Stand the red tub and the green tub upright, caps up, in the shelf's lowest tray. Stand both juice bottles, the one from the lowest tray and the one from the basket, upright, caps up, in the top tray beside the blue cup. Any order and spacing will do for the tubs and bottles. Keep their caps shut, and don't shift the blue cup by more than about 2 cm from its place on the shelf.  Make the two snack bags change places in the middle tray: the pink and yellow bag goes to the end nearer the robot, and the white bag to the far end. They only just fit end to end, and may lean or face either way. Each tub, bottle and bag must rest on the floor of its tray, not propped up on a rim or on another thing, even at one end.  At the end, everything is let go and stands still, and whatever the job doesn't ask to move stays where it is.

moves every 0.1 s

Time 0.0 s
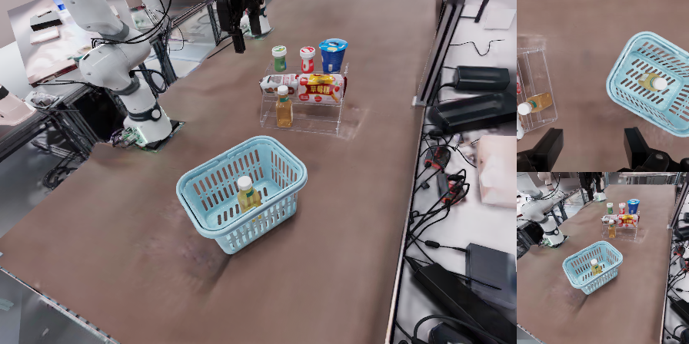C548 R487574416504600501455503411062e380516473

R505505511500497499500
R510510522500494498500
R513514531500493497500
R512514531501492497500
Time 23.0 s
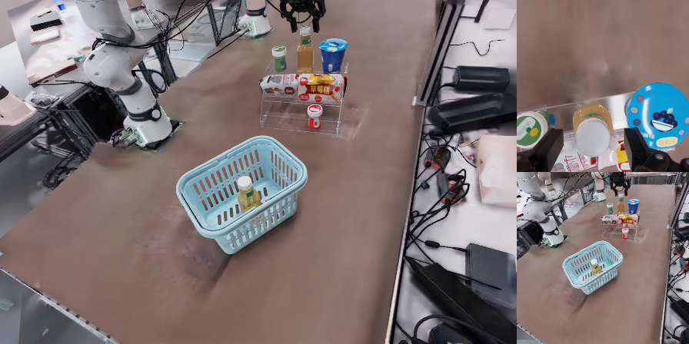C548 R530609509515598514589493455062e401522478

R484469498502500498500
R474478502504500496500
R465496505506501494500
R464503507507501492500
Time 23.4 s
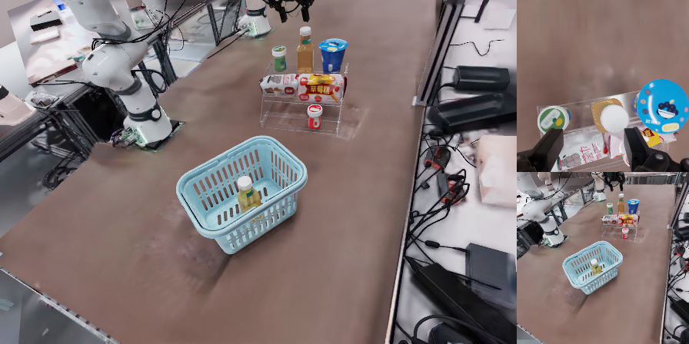C548 R520601510521596520588491454062e388518482

R464506507507500492500
R465509506507500492500
R468511506507501493500
R481509503504501495500
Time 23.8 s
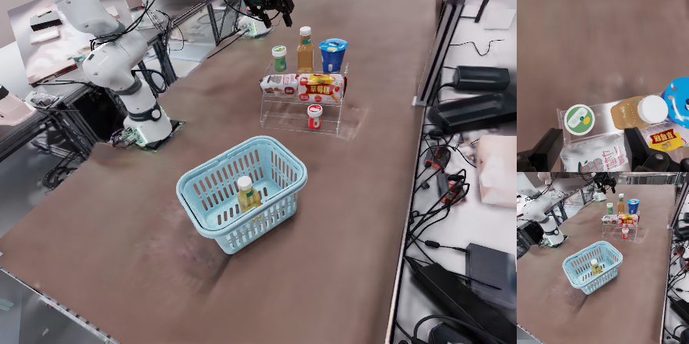C548 R507605512530591528587486452062e370516488

R488513502503500496500
R492514503503500497500
R490518501503500497500
R491511502502500497500
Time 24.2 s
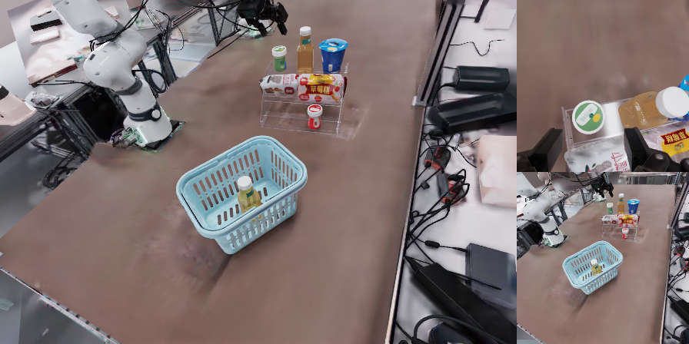C548 R503611514533589531586485452062e367516489

R494506502502500498500
R495508500502501498500
R496508501
R496506501
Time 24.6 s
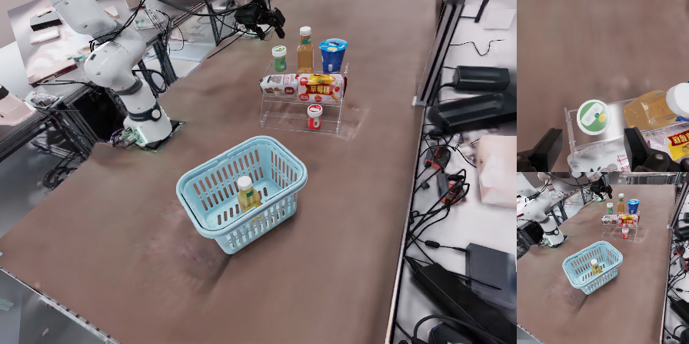C548 R502614514535588532586484451062e365516489

R496504500501500499500
R496505500
R496506500502500498500
R497503501
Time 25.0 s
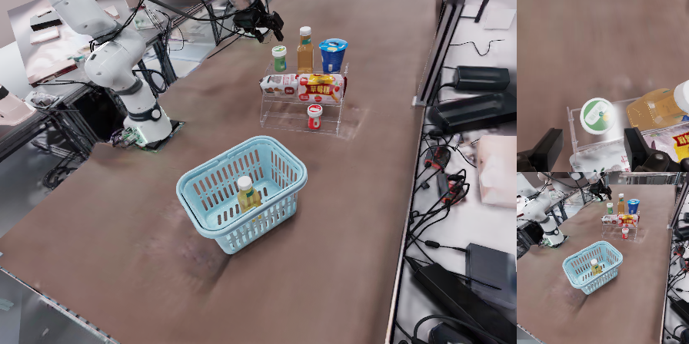C548 R500616514536587534586484451062e365516489

hold
hold
hold
hold
hold
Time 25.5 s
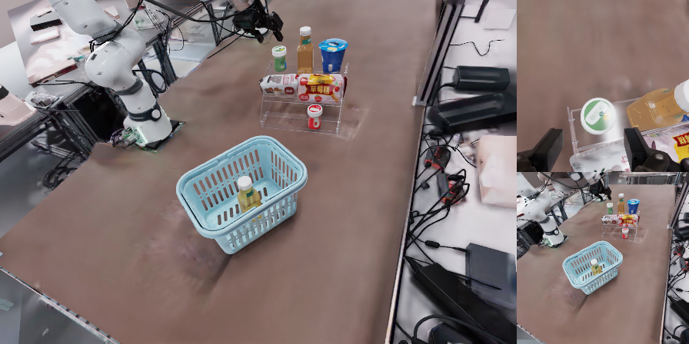C548 R500616514536587534586483451062e365516489

hold
hold
R505512502
R509524506
R513532509
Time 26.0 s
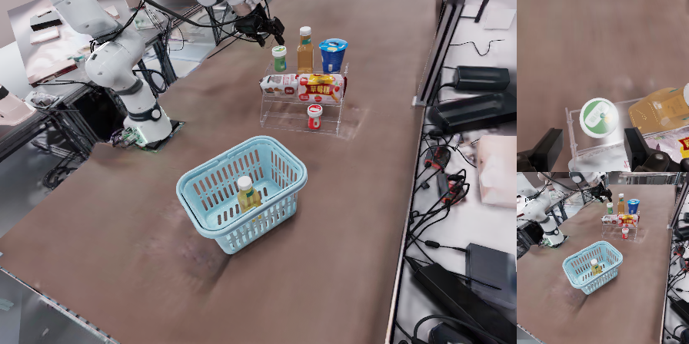C548 R501621515536587534586484451062e368516488

R514529510
R513522510
R512522510
R508514506500500500460
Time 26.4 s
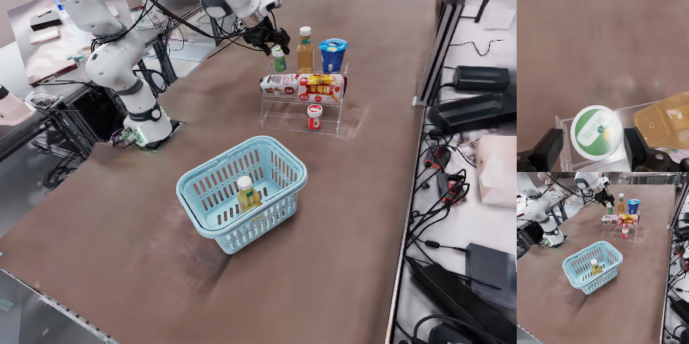C548 R506633519536587534585483451061e380516486

R504504503500500500460
R500497500500500500460
R499498500500500500460
R500500500500500500460
